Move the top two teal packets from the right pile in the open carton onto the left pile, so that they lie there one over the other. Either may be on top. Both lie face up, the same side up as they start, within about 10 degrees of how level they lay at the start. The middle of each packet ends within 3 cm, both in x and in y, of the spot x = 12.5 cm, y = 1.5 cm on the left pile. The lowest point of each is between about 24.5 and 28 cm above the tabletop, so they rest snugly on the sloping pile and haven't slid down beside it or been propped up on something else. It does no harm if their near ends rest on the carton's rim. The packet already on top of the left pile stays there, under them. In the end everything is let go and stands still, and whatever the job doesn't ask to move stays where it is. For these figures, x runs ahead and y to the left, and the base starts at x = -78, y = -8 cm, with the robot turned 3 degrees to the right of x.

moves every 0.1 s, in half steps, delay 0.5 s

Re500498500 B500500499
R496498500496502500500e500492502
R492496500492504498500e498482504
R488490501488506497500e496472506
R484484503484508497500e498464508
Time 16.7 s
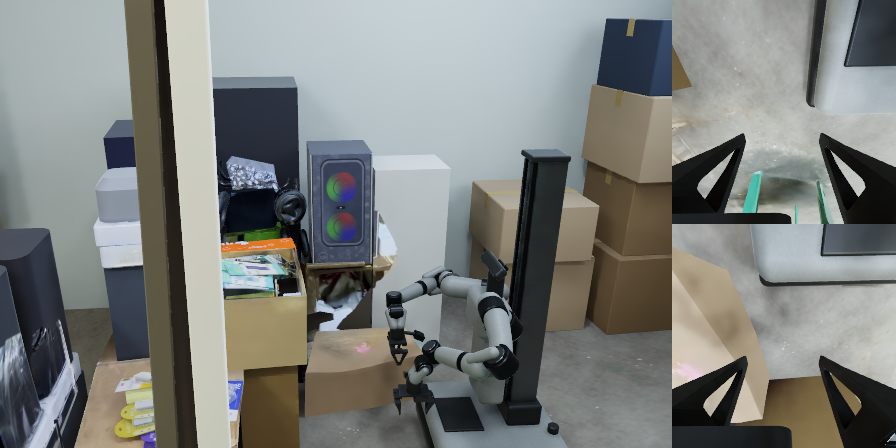C520 R564837766505600497503497400089e620777829 L568835678501600502600499503090e622747623

R482478505480510497500e498456508
R474474509478514499500e498448508
R472466509474514499500e500442506
R465456514472516501500e500436506
R457444520472520503500e504432504
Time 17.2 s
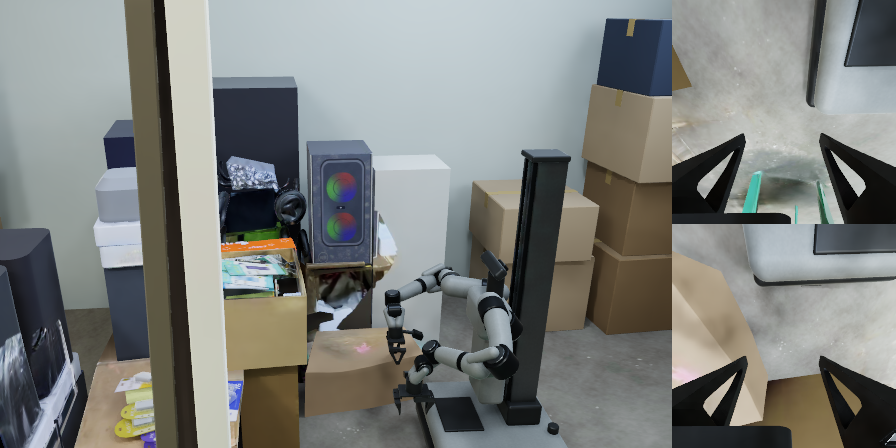C520 R563835765506599489499489401089e619772830 L568835678501600502600499503090e622747623

R451434524472522507500e506430502
R447424528469522511500e510430498
R444414533467522512500e512428497
R444404541467524514500e516428493
R440390545469526519500e520430491
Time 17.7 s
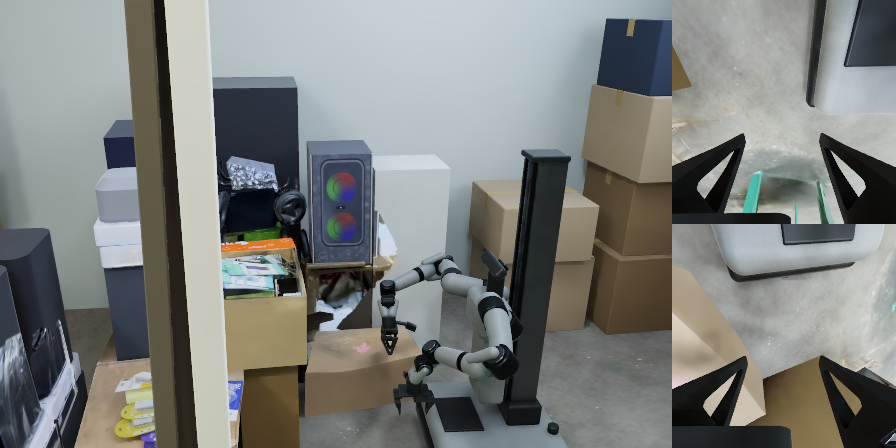C520 R555826767503593464485465407089e619759831 L568835678501600502600499503090e622747623

R442380547471524523500e522432491
R448374552471522527500e525436489
R456374552471522527500e525440487
R463380554475520525500e525444485
R471384555479518525500e523452485
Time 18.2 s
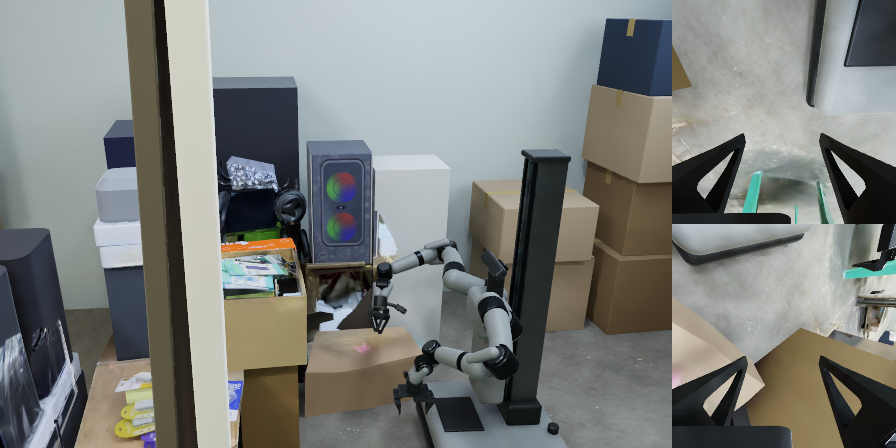C520 R541804775483578440473438426089e622742830 L568835678501600502600499503090e622747623

R482400551479516523500e523460487
R488410541483512521500e521468487
R492418534487510517500e517472489
R497436528489508514500e514480491
R499462518494504510500e508488494
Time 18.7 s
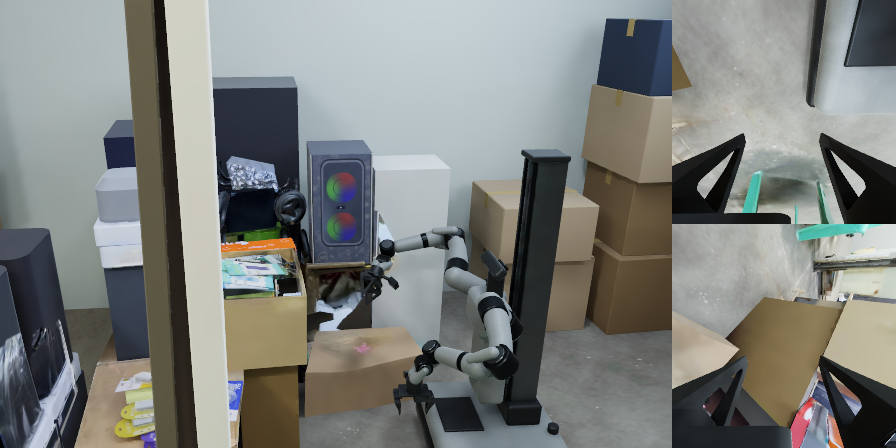C520 R530773787456555429479417448089e628729827 L568835678501600502600499503090e622747623

R500486508e502496498
hold
hold
hold
hold
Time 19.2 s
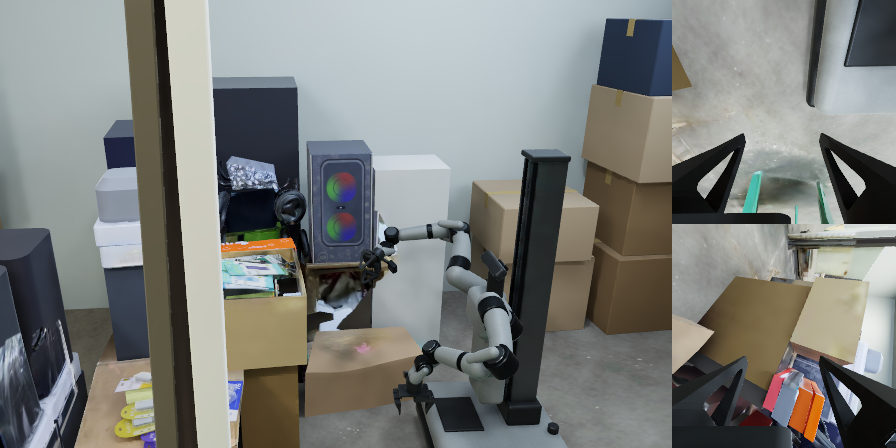C520 R528756794444540427488409460089e632723825 L568835678501600502600499503090e622747623

R500486502e500486500 L500486500e500486500
R500472502e500472500 L500472500e500472500
R500464500e500462502 L498462498e500462500
R502470500e502458508 L498462498e498462498
R502464500e502452510 L502458500e496458496
R500454498e500450508 L502456500e496454498
R496446498e500448506 L498452500e496452498
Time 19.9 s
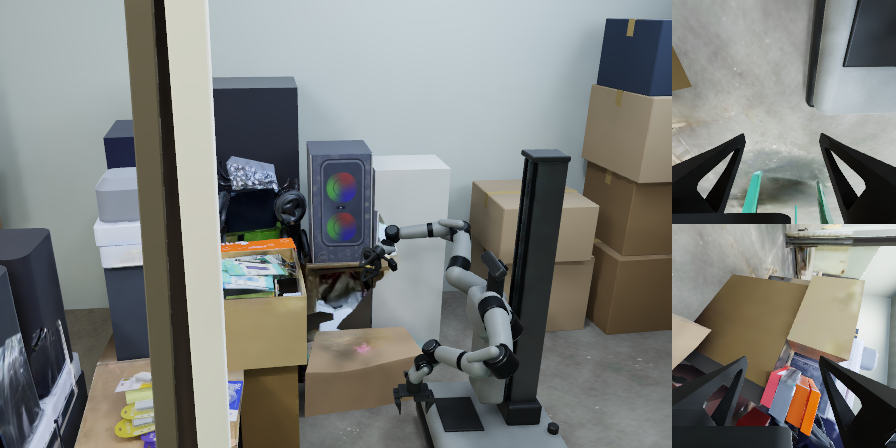C520 R528752795443539428489409460089e632720824 L568833678501600502600499503090e622745623

R498452498e500452506 L496454500e496454498
R500460500e500452508 L502456500e496456498
R500460500e500452510 L500456500e496456496
R500454498e499448512 L500456500e494454496
R498454498e500448510 L498454500e494452496
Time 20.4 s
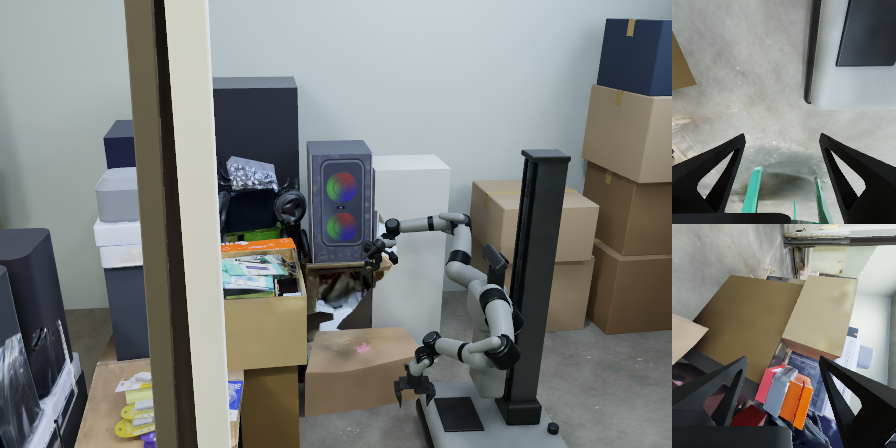C520 R528744795443539428489409459089e632713824 L568825677500600501600500504090e622737624

R498450496e500450508 L496450500e496452498
R498454498e502452508 L496454500e496456496
R500462500e500450510 L502456502e494456496
R498456498e500450508 L500454500e496454498
R498456500e502450508 L496454500e496454498
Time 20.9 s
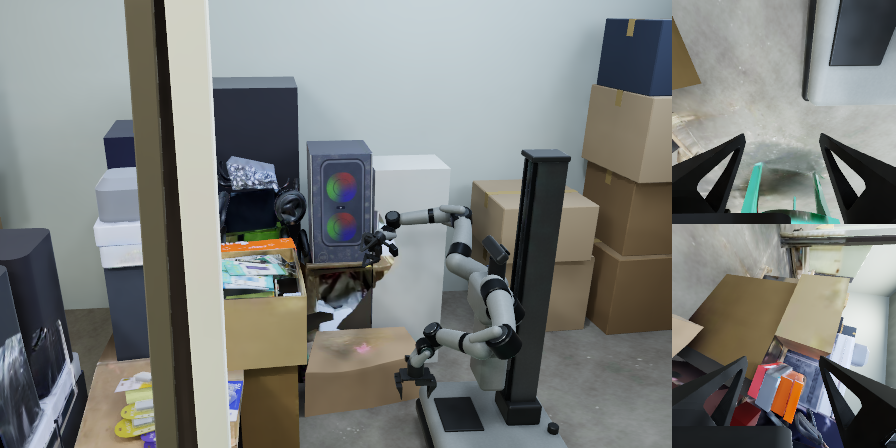C520 R528737795444540428488409460089e632704823 L569817678502600502600498504090e623729624

R500458500e502450510 L500456500e494454496
R500456498e502450510 L500454502e496454496
R498448496e502448506 L498452500e496452498
R498454500e502450506 L498454500e496454498
R500458500e502450508 L500454500e496454496
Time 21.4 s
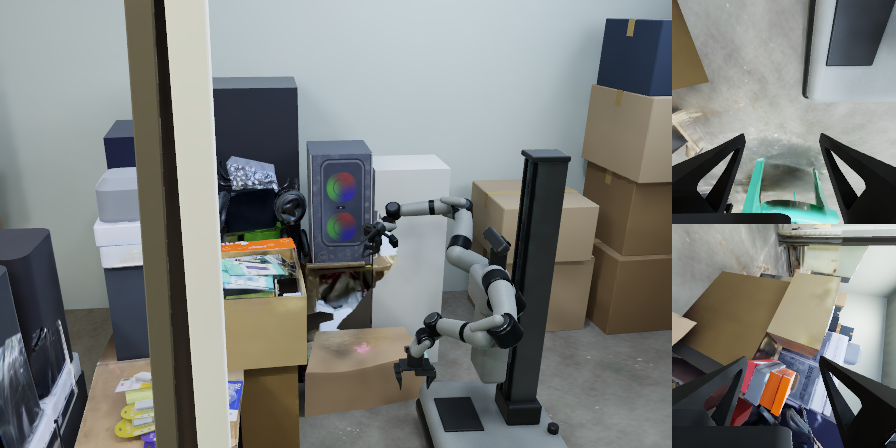C520 R528728795443539428488409460089e632695823 L568808677501600501600499504090e623720624

R500458498e500450508 L500454500e496454498
R498456498e502450508 L496454500e496456498
R498454500e500450510 L500454502e494454496
R498454498e500450508 L502456500e496454498
R498454498e502450508 L498454500e496456496
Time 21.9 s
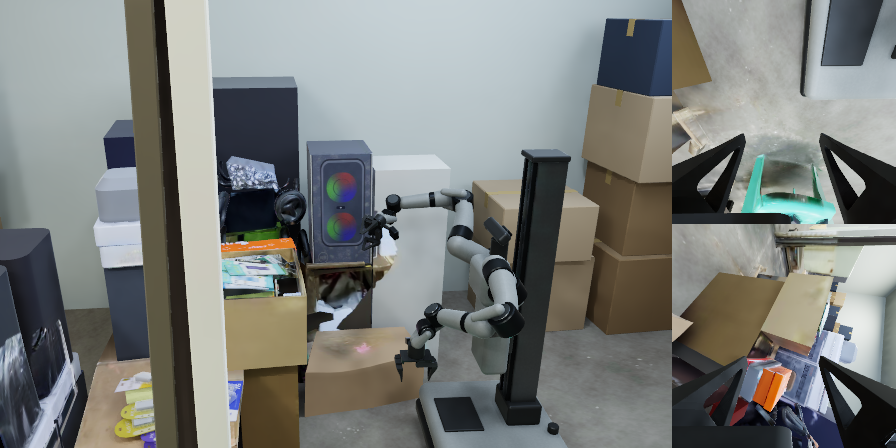C520 R528720795444539427487409460089e632686823 L569799677501600501600499504090e623711624

R500460500e502450510 L502456502e494456496
R500456498e500450510 L502456500e496454498
R498448498e502448506 L496452500e496452498
R498454500e502450506 L496452500e496454498
R498458500e500450508 L502456502e496454498
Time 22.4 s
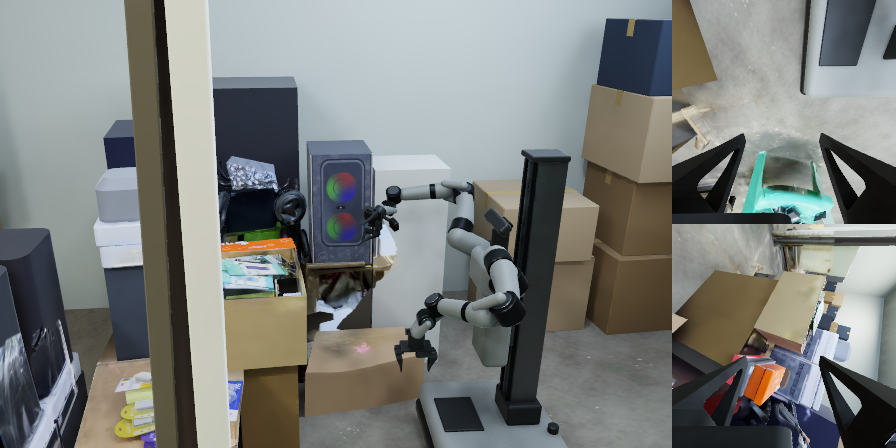C520 R528710795443539428488409460089e632678823 L568790677501600501600499504090e623702624

R498456498e500452508 L502454500e496454498
R498454500e502452508 L498454500e496456498
R500460500e502450510 L500456500e494456496
R498454498e500450508 L498454500e496454498
R498454500e502450508 L496454500e494454498
